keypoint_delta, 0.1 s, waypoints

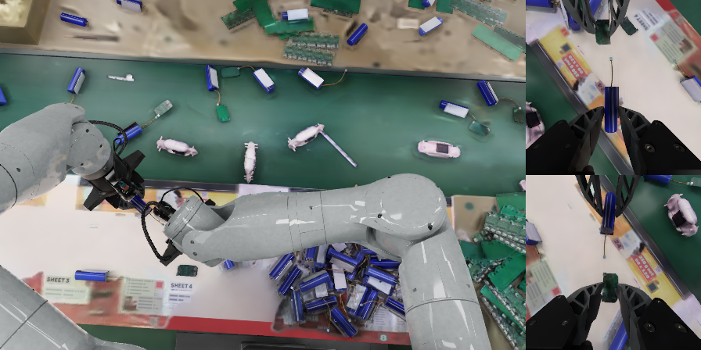R -163 982 206, -28 94 20, 60 1 80, 23. L -273 987 281, 22 96 -19, -65 0 -76, 19. Camera 1037, 0 95 32, 100 0 0

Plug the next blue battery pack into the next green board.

R503498500511499514481499479 L500500500514499514488499485
